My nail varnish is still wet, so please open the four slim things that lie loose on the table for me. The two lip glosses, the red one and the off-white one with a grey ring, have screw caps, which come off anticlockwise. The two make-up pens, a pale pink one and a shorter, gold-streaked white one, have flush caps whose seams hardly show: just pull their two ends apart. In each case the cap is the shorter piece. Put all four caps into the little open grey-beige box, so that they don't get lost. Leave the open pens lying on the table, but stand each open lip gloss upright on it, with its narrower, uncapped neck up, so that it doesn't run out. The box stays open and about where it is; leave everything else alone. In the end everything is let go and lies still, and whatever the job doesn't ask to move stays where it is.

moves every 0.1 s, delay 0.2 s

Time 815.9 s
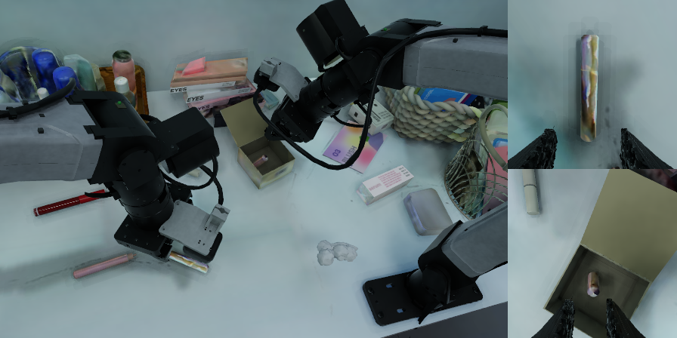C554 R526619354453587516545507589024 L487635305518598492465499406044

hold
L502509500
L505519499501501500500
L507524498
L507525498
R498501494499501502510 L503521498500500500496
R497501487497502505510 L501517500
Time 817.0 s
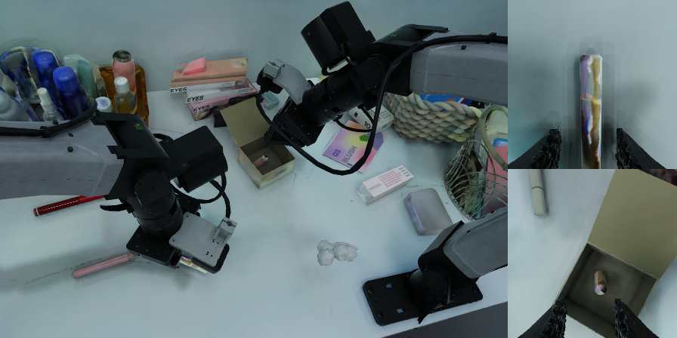C554 R526619348448584515546512588035 L490642304518598492463499407036

R485502462490509520500 L496508498500499501494
R484501465490509520500 L496508498
R485500467490509519500 L496506498499499501493
R485499469491509519500 L498503499500499501495
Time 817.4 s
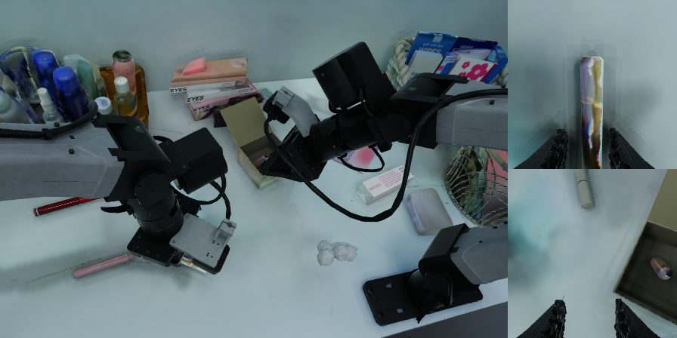C554 R523621334436576512548527583035 L489643304518598492463499407028

R486499471491509518500 L497503499500499501492
R487499474492509517500 L497503498499499502495
R488499478493509516500 L496503498499499502478
R489499481493510515500 L496503497499499502481
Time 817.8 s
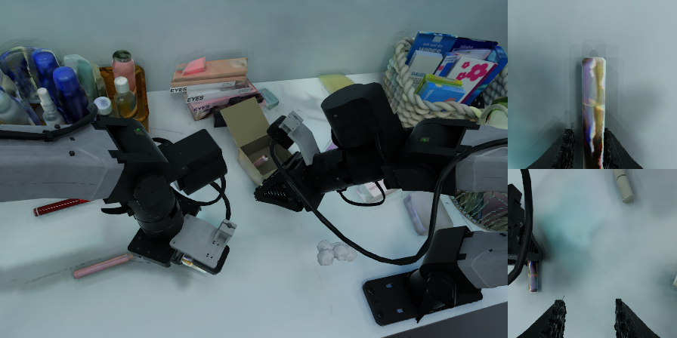C554 R520622321424565508545543578035 L490643305520598493464501407015

R487500487495510513500 L496497497499499502489
R485501493496510512500 L496492497499500501489
R483502497497510511500 L497485501498498498489
R483505499498510509500 L497477504497496494490
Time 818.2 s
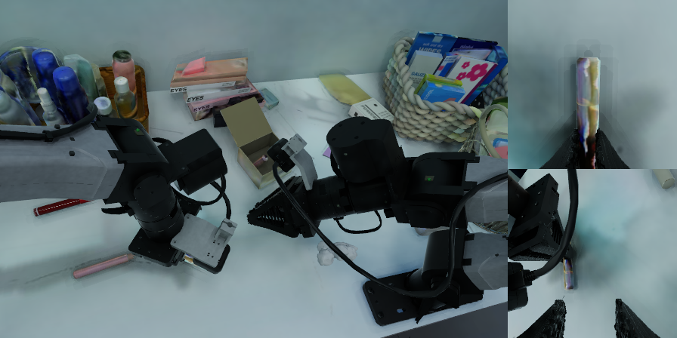C554 R517622314419558506543551575035 L490643305520598493464501407012

R484507501498509507500 L499476509495493487490
R486505503499508507500 L501474514493491480490
R489504506500508506500 L504473520494489475490
R491503506501506505500 L509472524496489474490
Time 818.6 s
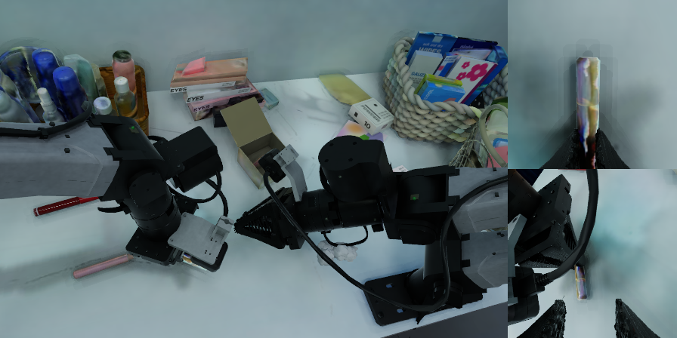C554 R512624312416554508543556571035 L488642305527595487470496405011

R494503506501506504500 L512473521498492478490
R496504506501505503500 L515474520500494480490
R497505505501505502500 L515474520502494481490
R497506504501504501500 L513474520502494481490
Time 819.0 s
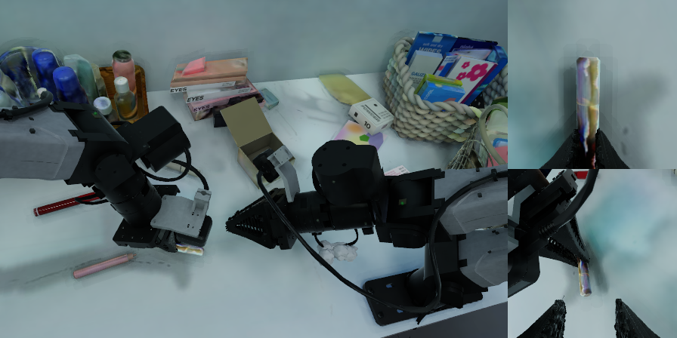C554 R510624313415551510542557571035 L488641308541590484477493403011

R497507504500504501500 L512474521502494481490
R496507504500504501500 L512475521503495482490
R494506504501504502500 L512475521503495482490
R495504504501504502500 L511476519504496486490
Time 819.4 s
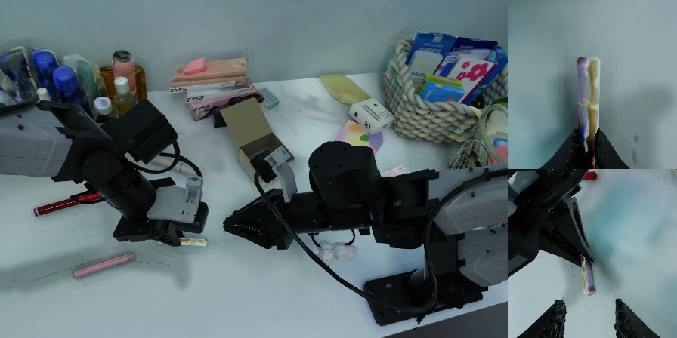C554 R509625313415552510543557570035 L489640310553583483482491402011

R496502504501504502500 L509477516505497489490
R497500505501504503500 L508478514506498492490
R497500505501504502500 L507478512506499493490
R498500504501504502500 L506478512505499494490
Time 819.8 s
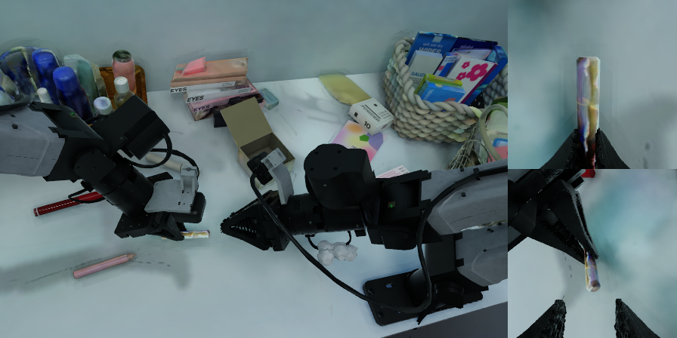C554 R508626313415552510543557570035 L490640312559579484485491402011

R498501504501504502500 L506478512505499494490
R499501504501503501500 L505479511505499494490
R500502503 L505480510505500494490
R502502501 L505483507504500495490
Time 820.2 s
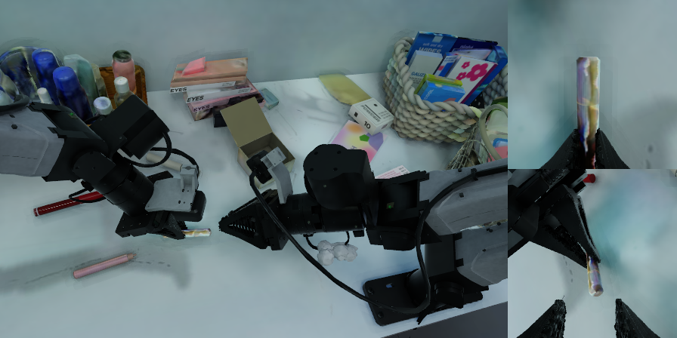C554 R507626314415550512543557570035 L491638314560579486486493401011

R502503500 L504490503502501497490
R502504499 L503496501
R502503499 L502499501
R501502499 L502499501
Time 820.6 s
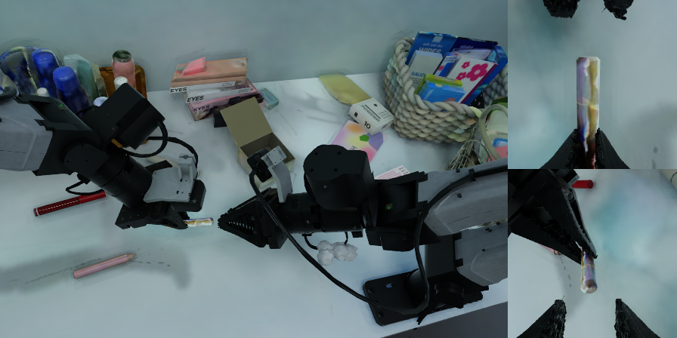C554 R507626314415550513544556570035 L491635315563577488486496401011

hold
hold
L500502499
L500503499
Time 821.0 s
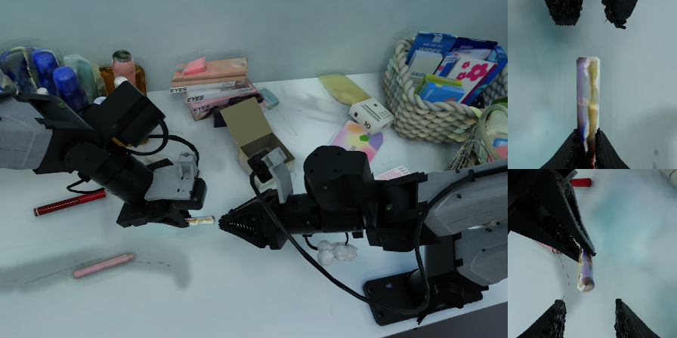C554 R507626314415551513544556570035 L492634315564576488485497401011

L499503499
L499503499
L499503498
L499503498
R493500501 L499503499
R486499503 L499503499
R481499503 L499503499
R475492504500500504500 L499503498
R475486504501500507495 L499503499
